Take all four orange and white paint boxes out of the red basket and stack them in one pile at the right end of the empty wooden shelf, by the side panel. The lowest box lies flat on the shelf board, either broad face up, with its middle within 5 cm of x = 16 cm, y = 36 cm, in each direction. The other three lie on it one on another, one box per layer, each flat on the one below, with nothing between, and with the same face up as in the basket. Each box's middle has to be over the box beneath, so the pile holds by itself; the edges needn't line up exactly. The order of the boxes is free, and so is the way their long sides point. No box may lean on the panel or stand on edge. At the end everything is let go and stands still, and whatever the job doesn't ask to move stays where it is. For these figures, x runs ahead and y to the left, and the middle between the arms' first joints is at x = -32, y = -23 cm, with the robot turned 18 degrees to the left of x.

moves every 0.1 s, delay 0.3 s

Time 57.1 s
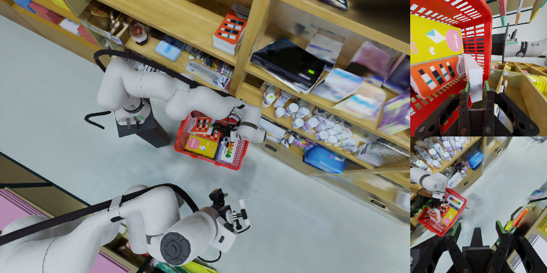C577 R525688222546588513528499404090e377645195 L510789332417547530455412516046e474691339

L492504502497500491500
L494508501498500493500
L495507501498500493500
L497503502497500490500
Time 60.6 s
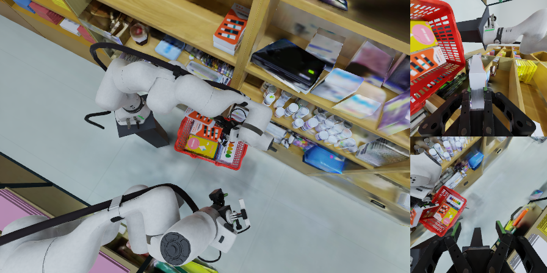C577 R525688222546588513528499404090e377645195 L510743331428545553460411521031e464663334

L488459507508518504490
L487459507507518504490
L486458509507518504490
L484458509508519504490
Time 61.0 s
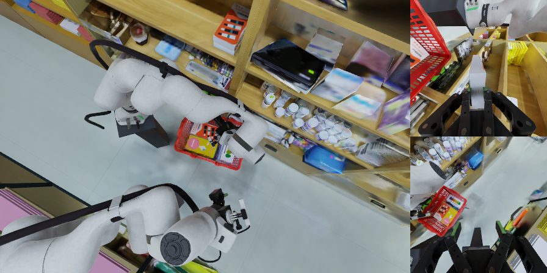C577 R525688222546588513528499404090e377645195 L507726333443534575470407521031e456652330

L484459508508519504490
L485459508507519504490
L485459509507518504490
L486459509507518504490
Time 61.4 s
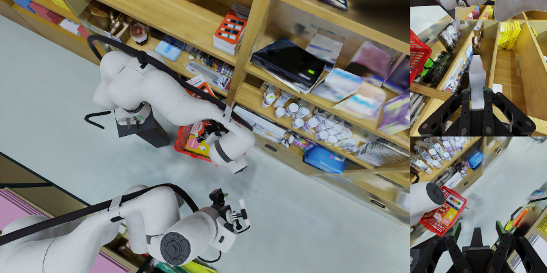C577 R525688222546588513528499404090e377645195 L501709335464523590481403517031e443639330

L487460508508519504490
L488460507508519504490
L490459507508519504490
L492459506507519504490
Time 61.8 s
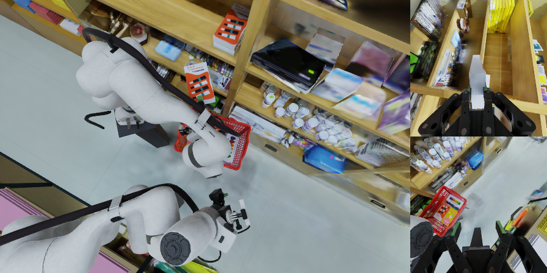C577 R525688222546588513528499404090e377645195 L495692337488513598490401511031e427628334

L495459504507519504490
L497459504507519504490
L500476504505511502490
L500494504502503501490
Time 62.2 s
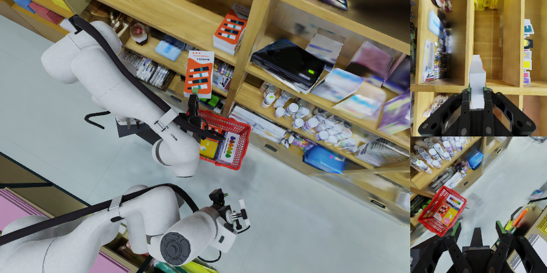C577 R525688222546588513528499404090e377645195 L491675339514502599497400503031e409620341

L502505501
L502503500
L499497501
L499498501
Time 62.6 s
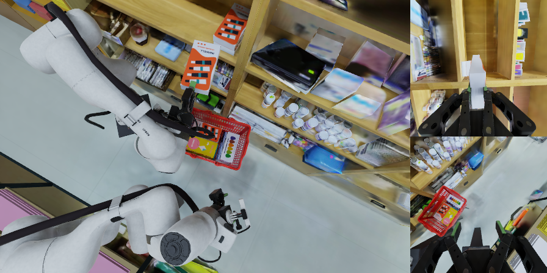C577 R525688222546588513528499404090e377645195 L491667339527498596499400498031e397618347

hold
hold
hold
L505499514501503500490
